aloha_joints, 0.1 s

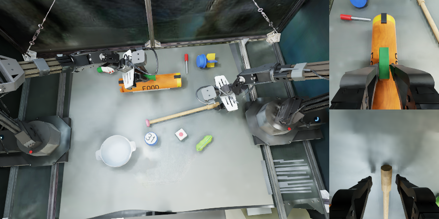R joints -35 -11 60 -156 -30 115, 99 -249 22, -5 28 -96, -98 -18 0, 42. L joints 36 13 24 -57 26 81, 219 33 91, 1 -69 -73, -100 -1 -1, 16. Camera -181 -17 835, 32 -1 -95, -9 -100 -1
[0.627, 0.225, 0.427, -0.990, 0.453, 1.415, 0.26, -0.618, -0.191, 1.050, -2.722, -0.532, 2.014, 0.67]

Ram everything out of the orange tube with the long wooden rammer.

[0.627, 0.225, 0.427, -0.990, 0.453, 1.415, 0.00, -0.611, -0.173, 1.061, -2.705, -0.506, 2.001, 0.68]
